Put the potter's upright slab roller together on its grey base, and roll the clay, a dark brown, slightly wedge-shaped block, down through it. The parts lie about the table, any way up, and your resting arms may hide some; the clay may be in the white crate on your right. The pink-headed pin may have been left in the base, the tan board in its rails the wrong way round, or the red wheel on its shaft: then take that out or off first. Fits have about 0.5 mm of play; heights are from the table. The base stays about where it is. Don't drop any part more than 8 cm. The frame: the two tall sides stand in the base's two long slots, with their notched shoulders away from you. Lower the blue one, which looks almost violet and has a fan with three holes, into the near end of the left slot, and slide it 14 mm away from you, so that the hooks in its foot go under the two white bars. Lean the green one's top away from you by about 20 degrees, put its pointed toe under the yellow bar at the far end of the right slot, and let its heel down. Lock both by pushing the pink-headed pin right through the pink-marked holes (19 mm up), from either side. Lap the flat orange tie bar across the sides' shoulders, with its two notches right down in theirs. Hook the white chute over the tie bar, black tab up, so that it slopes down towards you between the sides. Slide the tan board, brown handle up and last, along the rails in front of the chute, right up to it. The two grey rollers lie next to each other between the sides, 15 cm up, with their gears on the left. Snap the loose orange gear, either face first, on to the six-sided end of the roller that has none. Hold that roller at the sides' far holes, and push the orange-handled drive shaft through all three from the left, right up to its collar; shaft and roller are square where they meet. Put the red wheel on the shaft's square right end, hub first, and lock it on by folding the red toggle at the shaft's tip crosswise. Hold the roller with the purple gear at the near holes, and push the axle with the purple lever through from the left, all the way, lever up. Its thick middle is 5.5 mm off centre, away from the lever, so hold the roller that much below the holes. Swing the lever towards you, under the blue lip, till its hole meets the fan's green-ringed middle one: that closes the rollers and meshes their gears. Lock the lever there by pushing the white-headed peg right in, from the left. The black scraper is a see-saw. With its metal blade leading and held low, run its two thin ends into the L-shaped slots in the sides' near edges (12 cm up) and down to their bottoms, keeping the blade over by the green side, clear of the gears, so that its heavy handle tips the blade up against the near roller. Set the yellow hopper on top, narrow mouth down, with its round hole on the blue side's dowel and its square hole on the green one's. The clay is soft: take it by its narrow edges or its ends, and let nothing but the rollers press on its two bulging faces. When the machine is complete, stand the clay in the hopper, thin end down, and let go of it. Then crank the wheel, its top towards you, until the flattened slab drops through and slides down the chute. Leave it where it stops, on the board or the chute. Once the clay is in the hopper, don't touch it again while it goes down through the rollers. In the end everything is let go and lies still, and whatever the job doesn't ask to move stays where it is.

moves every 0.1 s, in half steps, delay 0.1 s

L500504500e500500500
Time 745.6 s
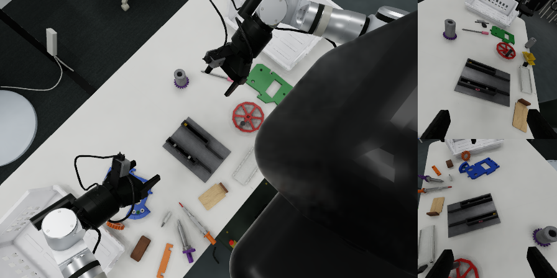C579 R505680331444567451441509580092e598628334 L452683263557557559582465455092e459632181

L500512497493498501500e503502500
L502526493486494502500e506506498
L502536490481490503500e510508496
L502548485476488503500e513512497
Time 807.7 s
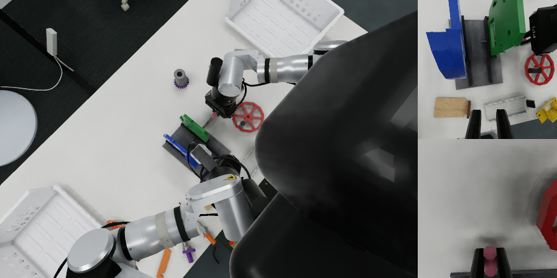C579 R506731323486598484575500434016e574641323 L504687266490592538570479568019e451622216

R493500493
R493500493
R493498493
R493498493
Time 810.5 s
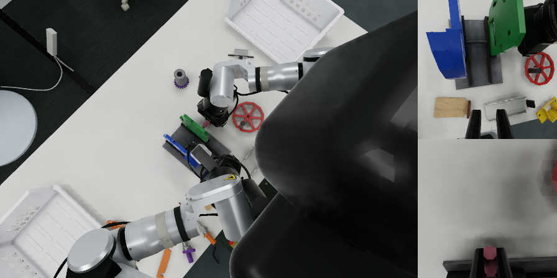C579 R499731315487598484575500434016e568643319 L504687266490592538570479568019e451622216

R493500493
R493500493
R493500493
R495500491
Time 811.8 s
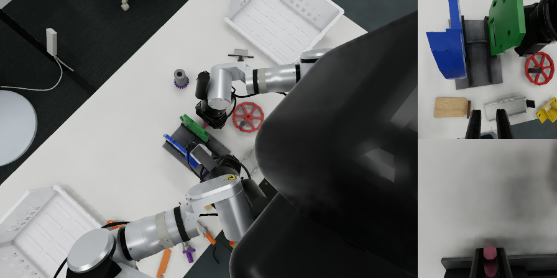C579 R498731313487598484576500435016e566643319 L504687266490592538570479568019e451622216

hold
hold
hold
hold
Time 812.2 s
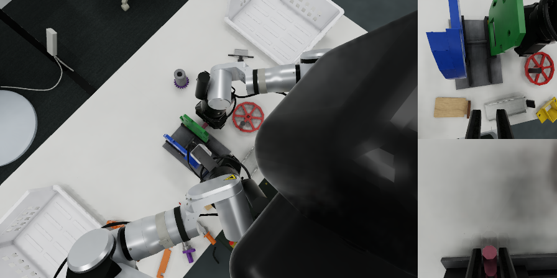C579 R497731313487598484576500435023e567643319 L504687266490592538570479568019e451622216

hold
R504500504
R507500507
R508500509
R508500506
R508500506
R508500506
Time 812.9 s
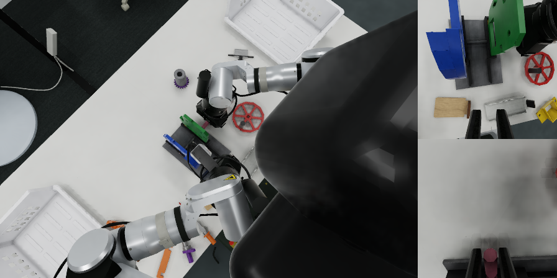C579 R499731315487598485576500435023e567643319 L504687266490592538570479568019e451622216

R507500505
R507502505
R507502505
R507500507
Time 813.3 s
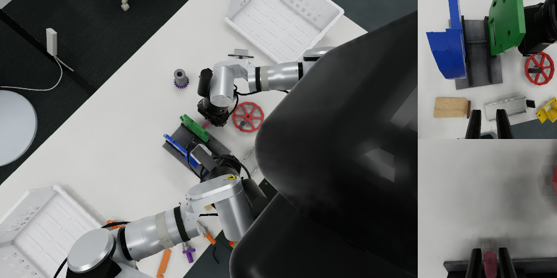C579 R499731316487598484576500435023e568643320 L504687266490592538570479568019e451622216

R507500507
R508500506
R508500506
R508500506
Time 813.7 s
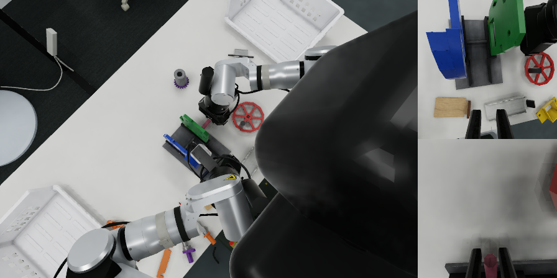C579 R501731317487598485576500435023e569642320 L504687266490592538570479568019e451622216

R505500506
R504502502500500500484
R503500500500500500484
R503500500500500500494
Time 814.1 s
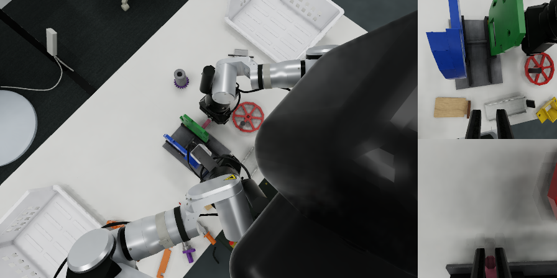C579 R501731318487598484576500435009e570642321 L504687266490592538570479568019e451622216

hold
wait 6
R499500499
R496500496
R493500493
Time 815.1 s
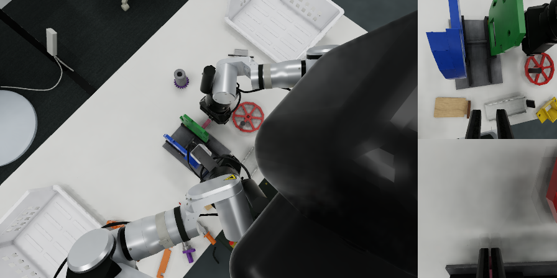C579 R501731318487598485576500434004e570642321 L504687266490592538570479568019e451622216

R492500491
R492500494
R493500495
R492500494
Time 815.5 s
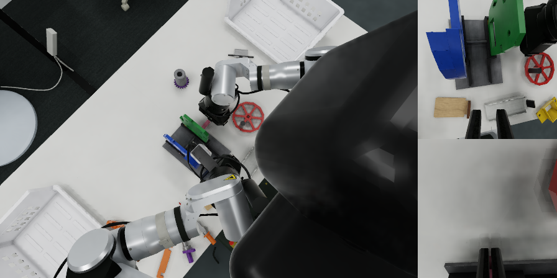C579 R500731316486598484576500434004e569643320 L504687266490592538570479568019e451622216

R492500494
R493500493
R493500493
R493500493
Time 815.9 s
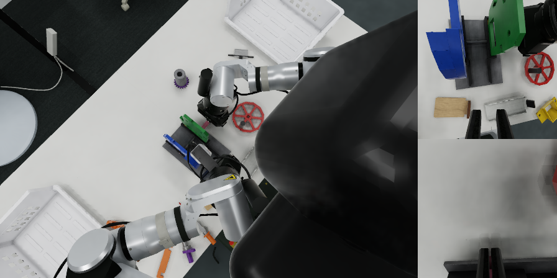C579 R499731315486598484575500434004e568643320 L504687266490592538570479568019e451622216

R492500494
R492500494
R492500494
R492500494
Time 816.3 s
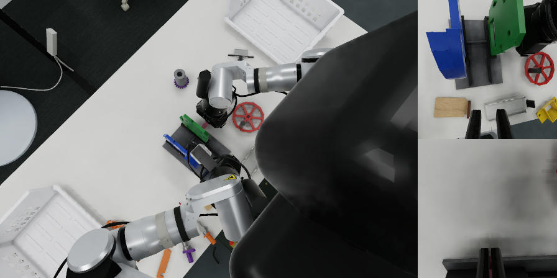C579 R498731314486598484576500434004e567643319 L504687266490592538570479568019e451622216

R495500497
hold
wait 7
R505486506
R513470515
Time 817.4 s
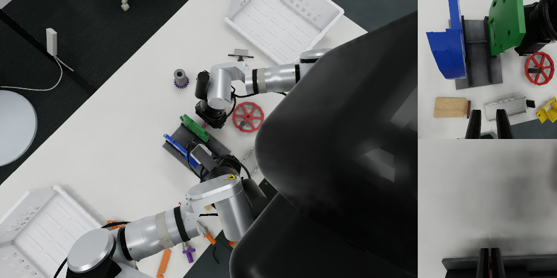C579 R497731314487598485576500435004e567643319 L504687266490592538570479568019e451622216

R519464521
R523468525
R517482517
R509496508
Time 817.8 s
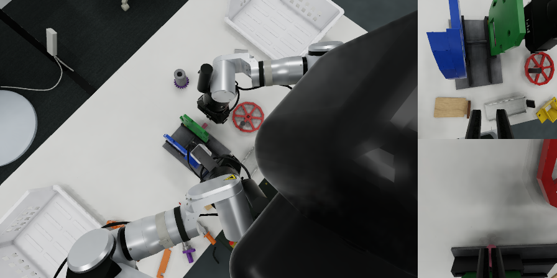C579 R500724317486598485576500435004e570641323 L504687266490592538570479568019e451622216

R507502502
R504502502
R504502502
R504502502
R504502502
R504500502
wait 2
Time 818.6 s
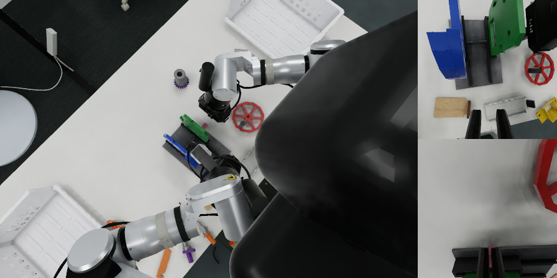C579 R501724317487598485576500435004e571641323 L504687266490592538570479568019e451622216

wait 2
L499506496497496497500e499504493
L493518483494484487500e496508466
L487536464487466474500e491512430
L476550443482452465500e492510400
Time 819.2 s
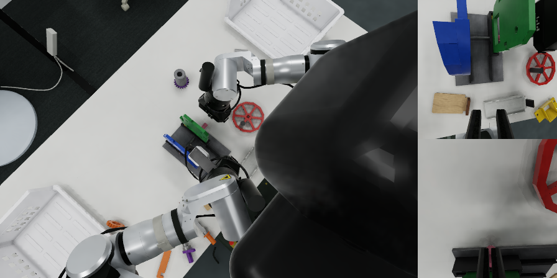C579 R501724317487598485576500435004e572641323 L504689264494594535563476574019e451622211

L466556426480442459500e495502376
L456554414480434459500e501490363
L446550403481428463500e508476362
L442544399482430468500e515462372
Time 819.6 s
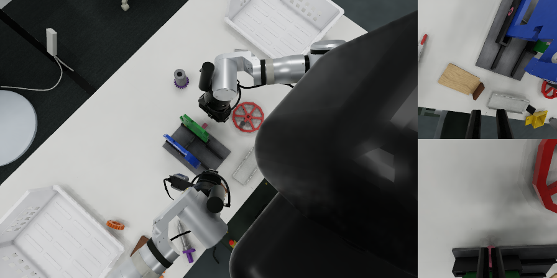C579 R501724317487598485576500435004e572641323 L497699250511597524518475595019e450622187

L439534399484438476500e516450389
L442522410488446484500e515448412
L452514428491460490500e514454437
L469508453493476495500e508472464
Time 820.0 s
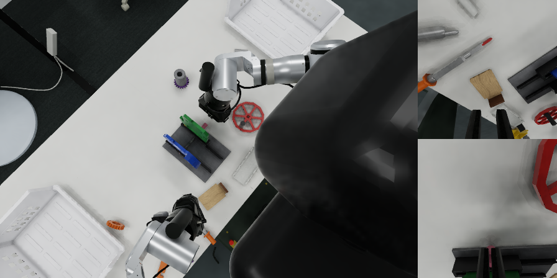C579 R501724317487598485576500435004e572641323 L486705232518596521474484595019e453613167

L487504479497490497500e504488486
L497500497
hold
hold
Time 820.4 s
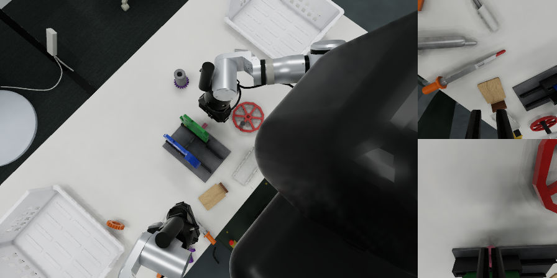C579 R501724317487598485576500435004e572641323 L484706228518596521467486593019e454610163

hold
L495506494499494499500e503500495
L483518475496476496500e511498482
L468536449491454492500e520492466
L453548416486438491500e527484455
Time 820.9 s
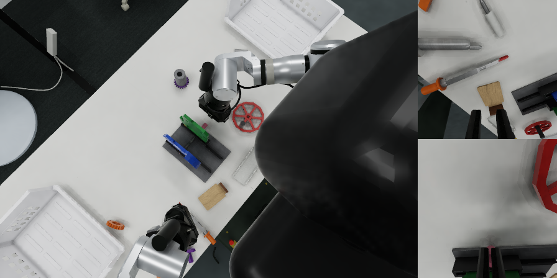C579 R501724317487598485576500435004e572641323 L481708225518596521455489589019e455609160

L440552390486428494500e533476450
L431548368486426496500e534470448
L432540360486430499500e534466454
L437528363486438502500e528468462
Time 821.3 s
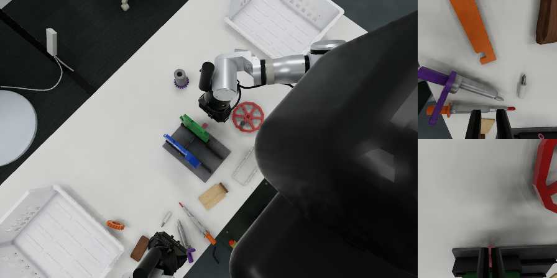C579 R501724317487598485576500435004e572641323 L468717204511597521417497555019e461605151

L452516385489452502500e521472473
L469506426491470502500e512482484
L488502468496488501500e505492493
L499500496
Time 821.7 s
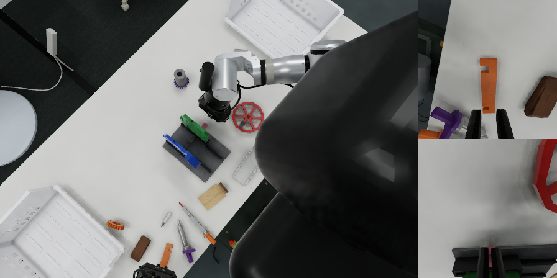C579 R501724317487598485576500435004e572641323 L459720185504599517404499529019e465600146

hold
hold
hold
L501512501500500500525
L501524504500500500525
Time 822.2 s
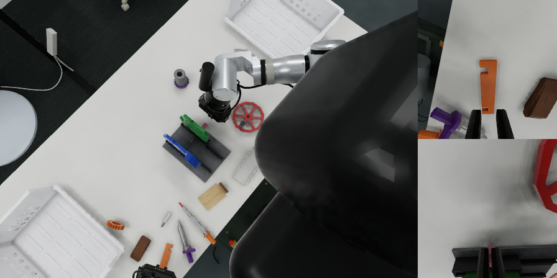C579 R501724317487598485576500435004e572641323 L459721185503599517404498528024e465601146

L504530507500500500514
L504520507
L502520506
L501526504
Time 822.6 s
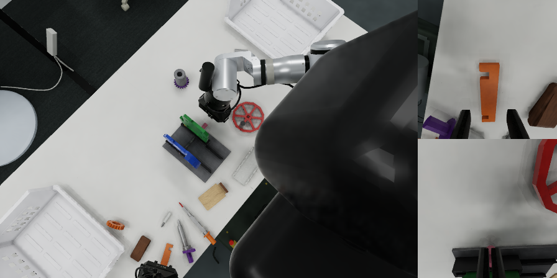C579 R501724317487598485576500435004e572641323 L459725186503599517404498528043e466605146

L502530506
L502518506
L501518507
L502524506
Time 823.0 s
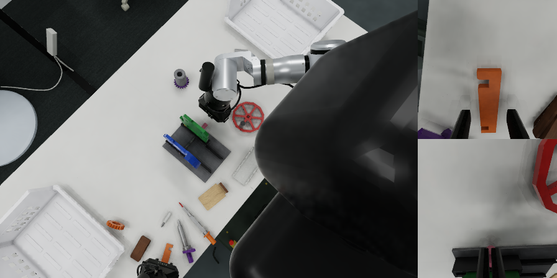C579 R501724317487598485576500435004e572641323 L459730187503599517404498528043e467610148

L502518506500500500460
L503506503500500500460
L501502501500502500471
L500500500499500499477
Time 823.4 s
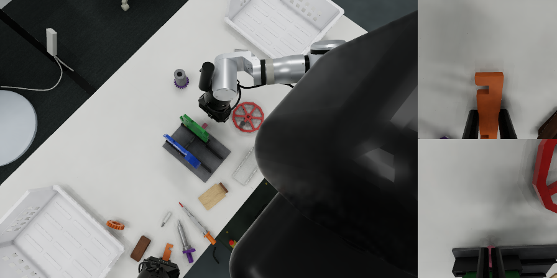C579 R501724317487598485576500435004e572641323 L459732187503599517404498528024e468612148

L500500500499500499477
L500500500500500500477
L500478500
L501456499
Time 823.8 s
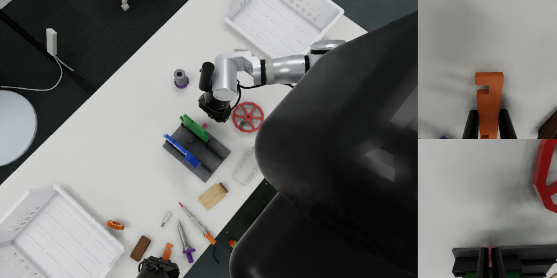C579 R501724317487598485576500435004e572641323 L460732187503599517404499528024e467611148

L499420499
L500394497
L498432494
L499480493
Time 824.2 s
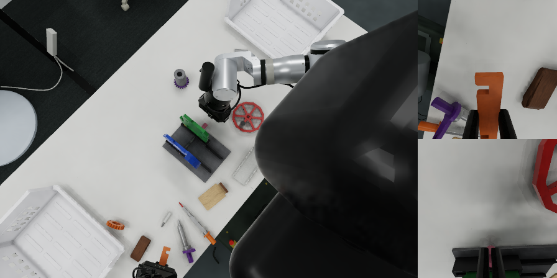C579 R501724317487598485576500435004e572641323 L459716188503599517404498528024e465598146

hold
hold
hold
R496494498499502501500e499498501
R489476494494508502500e505496506
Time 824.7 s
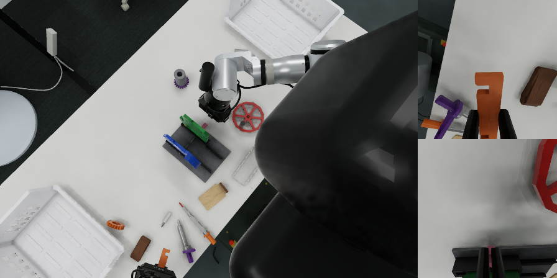C579 R501723317486598484575500434004e572641323 L459715187503599516404499528024e464596146

R482450489490516506500e512492513
R477426483485524510500e520488520
R480406478482526510500e527484524
R485392474478526509500e528480526
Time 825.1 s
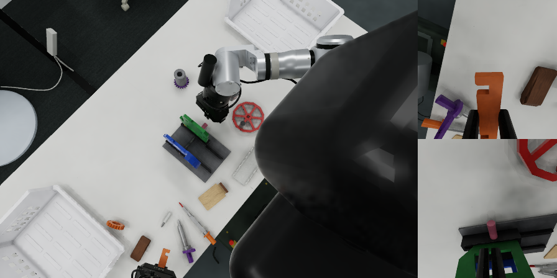C579 R497711314479595478565496424004e575639326 L459715187503599516404499528024e464596146

R493380468478526509500e532476527
R506376462478524506500e535474528
R521378457480518504500e535472528
R534386457483514502500e534472526
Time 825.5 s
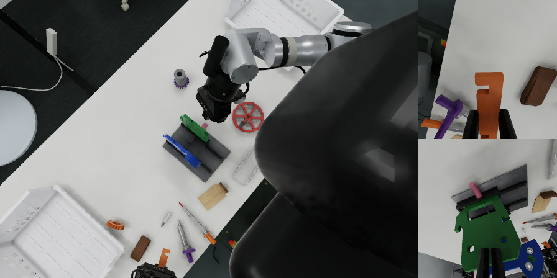C579 R496686305469589466550485415004e581634332 L459715187503599516404499528024e464596146

R544400456487512498500e531472523
R547418456489508497500e527474519
R546436462492504497500e522478515
R538456474496504496500e518482511
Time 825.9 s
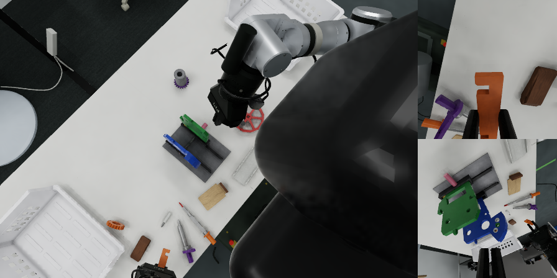C579 R505667296468586460542475413004e587629336 L459715187503599516404499528024e464596146

R524476484e509488508
R509492495e503496503
hold
hold
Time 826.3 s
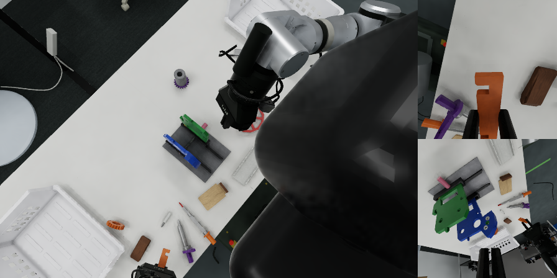C579 R509662293469586459540473413004e589627337 L459715187503599516404499528024e464596146

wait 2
R501490483499500499500e489500502
R504472451496502496500e471500504
R505468442496502496500e464498505
R499480469e479498503
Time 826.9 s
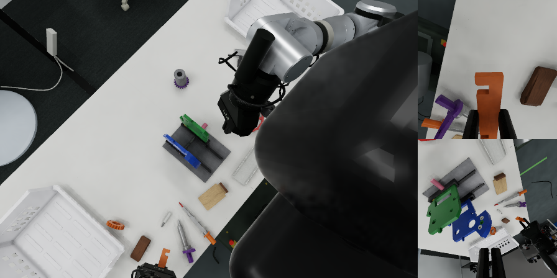C579 R510659287470586458537470412004e587627338 L459715187503599516404499528024e464596146

R499494493
hold
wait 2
L508502509503504500490e503506497
L532508533510514499490e513520494
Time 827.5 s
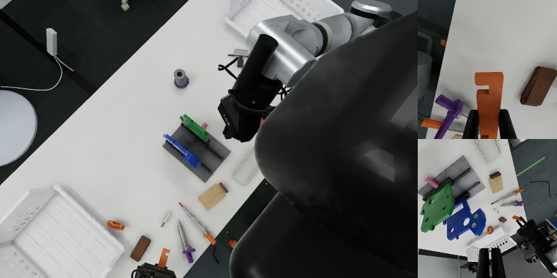C579 R510658285471586458538470412004e585627338 L460715187503599517404498529024e465597146

L564512569523524499490e528542489
L592510603535532501490e542560484
L607498632545538505490e558572484
L614478655553542512490e573582486
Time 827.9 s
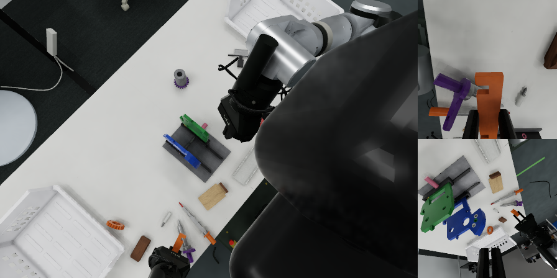C579 R510658285471586458538470413004e585627338 L473717203507594534413489548024e471605144

L607454672560538519490e587586492
L593428680563532529490e598584499
L570402676563526538490e606578508
L546382663560518546490e609570518
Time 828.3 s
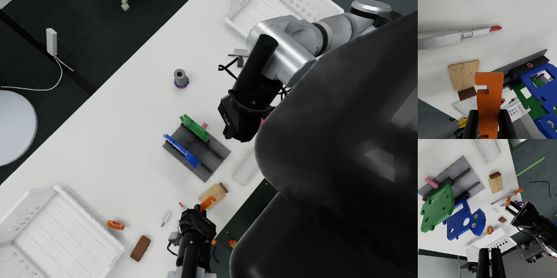C579 R510658285471586458538470413004e585627338 L493705239506573568436451558024e488621143

L517372643555506550490e608560525
L497372617547498550490e603550532
L481382590537494548490e592538534
L474398564529490541490e576528531
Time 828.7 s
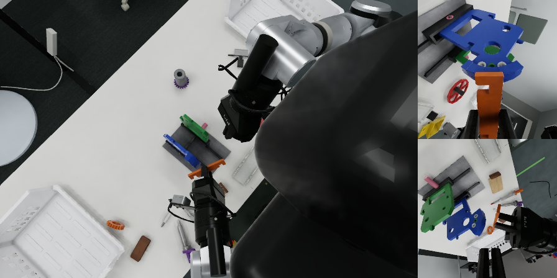C579 R510658285471586458538470413004e585627338 L496677268487539591470411534024e510633148

L475422541521490530490e557518525
L485454522510492518490e534510518
L491484508504496504490e515504508
hold
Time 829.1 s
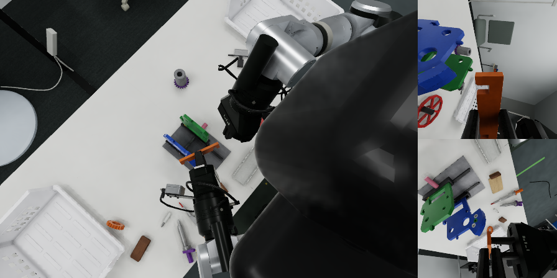C579 R510658285471586458538470413004e585627338 L492666274478528593482405524024e519636152

hold
hold
hold
R496508496500500500514
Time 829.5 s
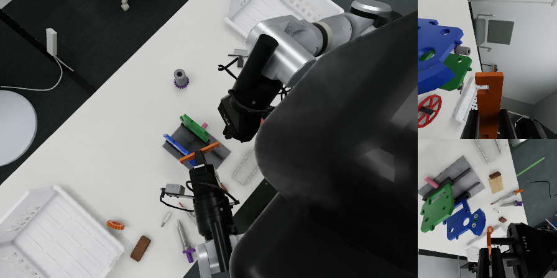C579 R510658285471586458538470413004e584627338 L492666274478528594482405524024e519637152

R493516493501500501514
R494518490500500500508
R495518491
R496514493
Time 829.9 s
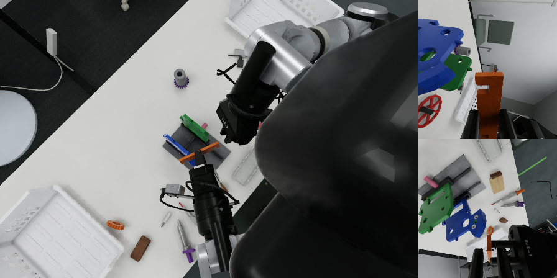C579 R509660284470586459538471412018e584628337 L492666274478528593482405524024e519637152

R498514494
R496514493
R496514493
R498512494
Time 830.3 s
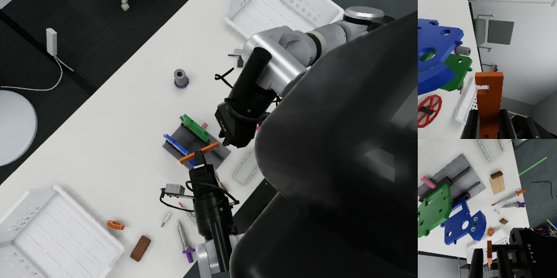C579 R508663282470586458538471412018e583630336 L492666274478528593482405524024e519637152

R497510497
R497510497
R496510496
R498508494
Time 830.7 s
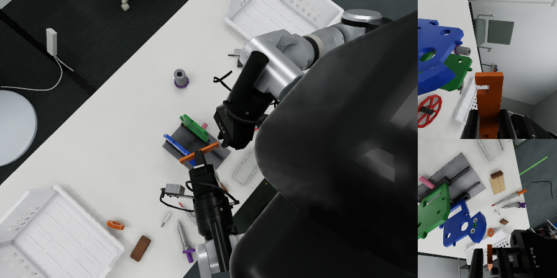C579 R507665282470586458538471412018e583631335 L492666274478528593482405524024e519637152

R499506496
R497508497
R497510497
R499510496
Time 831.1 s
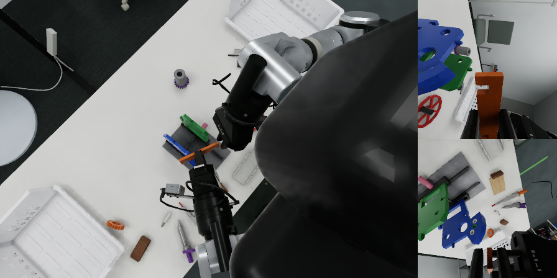C579 R507666281470586458538471412018e583631334 L492666274478528593482405524024e519637152

R499508496
R499508496
R497510497
R497510497
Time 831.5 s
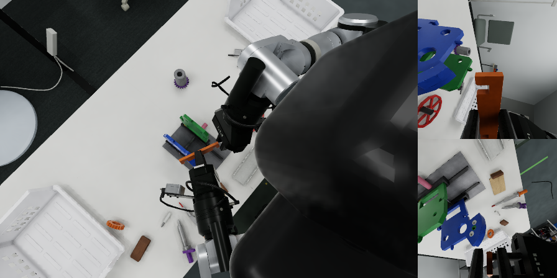C579 R506667280470586458538471412018e583632334 L492666274478528593482405524024e519637152

R499506499500502500481
R501502499500502500481
R501500499500500500493
R501500499499500499494
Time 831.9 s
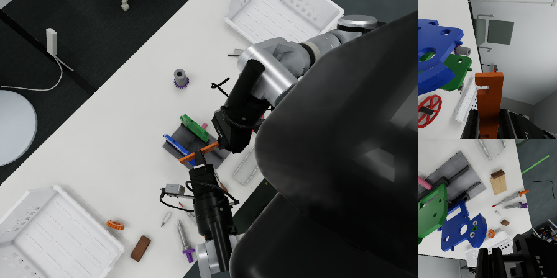C579 R506668280470586459537471412006e583633333 L492666274478528593482405524024e519637152

R501500499499500499494
hold
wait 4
L500498500500500500514
L500498500500500500510
